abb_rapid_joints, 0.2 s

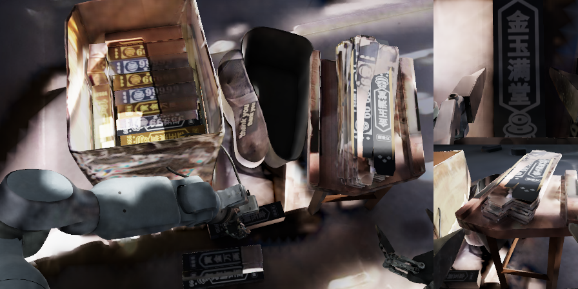R joints -125 72 61 123 31 7 -30, 297 -335 382, 93 24 -26, 25 -97 -2, 101. L joints 5 -75 89 -66 -60 21 7, 393 -73 34, 8 -41 -91, -98 -20 1, 63. Camera 99 15 1215, 40 -2 -92, -5 -100 0
T_ROB_R: MoveAbsJ [-124.7,72.5,61.5,122.7,31.1,7.3,-29.6], vmax, fine, tool0;
T_ROB_R: g_MoveTo 101.4;
T_ROB_L: MoveAbsJ [5.1,-75.1,88.8,-66.5,-59.6,20.8,6.6], vmax, fine, tool0;
T_ROB_L: g_MoveTo 63.4;

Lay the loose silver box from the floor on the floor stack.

T_ROB_L: g_MoveTo 56.7;
